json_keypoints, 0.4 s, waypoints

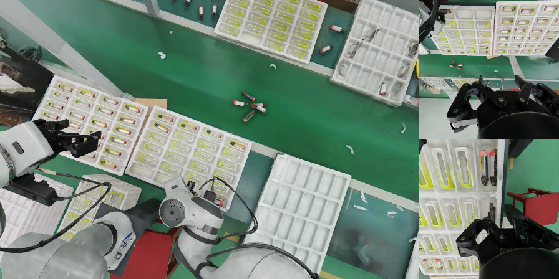R 231 126 27, 0 -1 -100, -100 1 0, 50. L 350 417 398, 48 -1 -88, -1 100 -2, 88. Camera 367 76 930, 13 6 -99, 36 -93 -1
{"right": {"points": [231.9, 127.6, 146.6, 266.5, 126.0, 26.4, 196.2, 126.5, 26.7]}, "left": {"points": [292.9, 417.4, 503.6, 349.5, 470.4, 397.4, 351.0, 362.8, 399.0]}}

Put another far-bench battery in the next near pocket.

{"right": {"points": [234.7, 127.2, 174.4, 268.6, 125.6, 54.1, 198.8, 126.3, 54.7]}}
